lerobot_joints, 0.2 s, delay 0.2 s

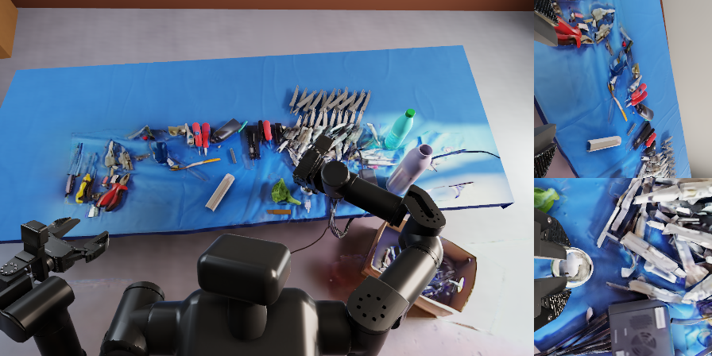R joints -72 -46 83 -102 -149 -1 -83, 485 -180 47, 19 -12 -97, -54 -84 0, 20. L joints 24 26 73 -152 7 76 -86, 271 438 253, 76 -31 -57, -38 -93 0, 82. Camera -39 -32 1178, 44 0 -90, 0 -100 0
{"right_j1.pos": -71.8, "right_j2.pos": -45.7, "right_j3.pos": 83.3, "right_j4.pos": -102.3, "right_j5.pos": -149.4, "right_j6.pos": -1.1, "right_j7.pos": -82.8, "right_grip.pos": 24, "left_j1.pos": 24.5, "left_j2.pos": 26.2, "left_j3.pos": 73.0, "left_j4.pos": -152.0, "left_j5.pos": 7.3, "left_j6.pos": 75.9, "left_j7.pos": -86.2, "left_grip.pos": 100}

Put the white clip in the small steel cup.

{"right_j1.pos": -72.0, "right_j2.pos": -45.9, "right_j3.pos": 83.3, "right_j4.pos": -102.7, "right_j5.pos": -149.5, "right_j6.pos": -1.6, "right_j7.pos": -83.0, "right_grip.pos": 40, "left_j1.pos": 22.3, "left_j2.pos": 27.7, "left_j3.pos": 66.8, "left_j4.pos": -156.4, "left_j5.pos": 6.5, "left_j6.pos": 83.8, "left_j7.pos": -80.2, "left_grip.pos": 51}
